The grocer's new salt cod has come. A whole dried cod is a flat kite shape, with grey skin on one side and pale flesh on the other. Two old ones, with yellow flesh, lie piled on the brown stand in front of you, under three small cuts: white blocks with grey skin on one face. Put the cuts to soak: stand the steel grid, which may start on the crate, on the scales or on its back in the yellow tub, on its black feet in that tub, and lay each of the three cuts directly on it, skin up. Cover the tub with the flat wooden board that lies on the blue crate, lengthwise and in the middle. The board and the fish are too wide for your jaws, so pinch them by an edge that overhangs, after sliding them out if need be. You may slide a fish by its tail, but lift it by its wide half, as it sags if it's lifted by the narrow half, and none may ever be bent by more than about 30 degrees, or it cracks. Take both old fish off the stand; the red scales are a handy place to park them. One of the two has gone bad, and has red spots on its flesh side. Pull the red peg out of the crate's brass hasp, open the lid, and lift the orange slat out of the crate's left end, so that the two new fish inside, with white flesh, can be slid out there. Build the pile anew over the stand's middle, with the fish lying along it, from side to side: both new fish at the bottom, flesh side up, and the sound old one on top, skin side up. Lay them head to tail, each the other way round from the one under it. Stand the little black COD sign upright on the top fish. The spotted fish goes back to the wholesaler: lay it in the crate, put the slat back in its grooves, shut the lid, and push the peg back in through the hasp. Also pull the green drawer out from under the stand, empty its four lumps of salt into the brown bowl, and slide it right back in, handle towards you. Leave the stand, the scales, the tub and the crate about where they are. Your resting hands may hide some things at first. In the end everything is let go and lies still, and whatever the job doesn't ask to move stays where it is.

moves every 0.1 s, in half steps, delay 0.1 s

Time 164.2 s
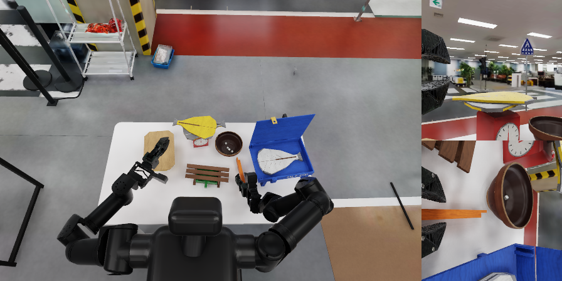C560 R551830388487558581599500516031e606730319 L452785416550500586500600500025e379763286

R503472505e515486483
R505502497e508502490
R502500498
hold
hold
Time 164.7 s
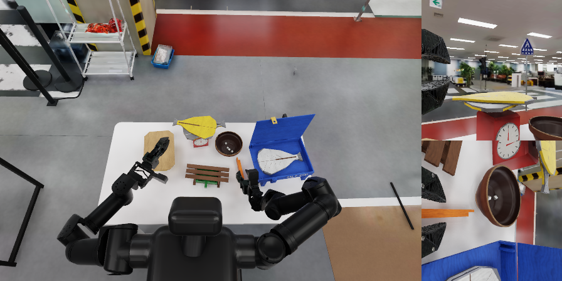C560 R552826388487557581599500515031e610723316 L452785416550500586500600500025e379763286

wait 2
R503472504499500496493
R504444507498502492493
R504406520500502492482
R504388522500502490485
R529384525497498486483
R547390523493492485489
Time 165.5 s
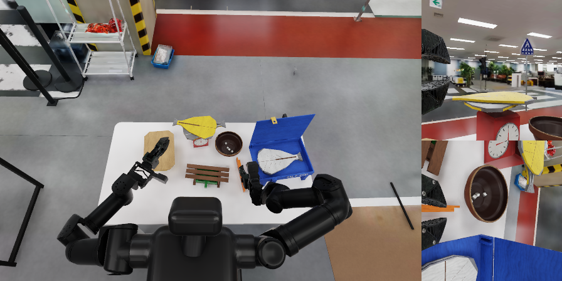C560 R554807390493562578598491516012e615712308 L452785416550500586500600500025e379763286

R567420521493492487488
R569446519494490489494
R578470511490490490500
R551474512495494495500e516522448
R552480514495494495500e513534455
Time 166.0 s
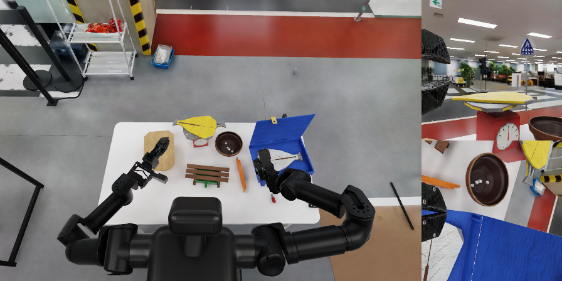C560 R569796393492569572595483527000e622707290 L452785416550500586500600500025e379763286

R562488506490488492500
R580480513490490492500
R549480513495496497500
R550482515495494495500
R562488506490488492500
